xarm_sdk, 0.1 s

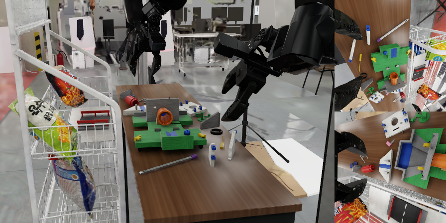R 502 -312 175, 9 -37 -93, 99 14 4, 64. L 357 153 162, 31 -56 -77, -28 -82 49, 92. Camera 698 1046 438, -20 -94 -29, -98 21 0
right.set_servo_cartesian([501.6, -311.8, 174.9, 177.3, 22.0, 97.3])
right.set_gripper_position(592)
left.set_servo_cartesian([356.7, 152.6, 162.2, 147.3, -24.3, -4.1])
left.set_gripper_position(850)

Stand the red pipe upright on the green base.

right.set_servo_cartesian([509.6, -341.0, 176.4, 177.7, 26.1, 99.5])
right.set_gripper_position(594)
left.set_servo_cartesian([356.8, 152.5, 162.4, 147.3, -24.3, -4.1])
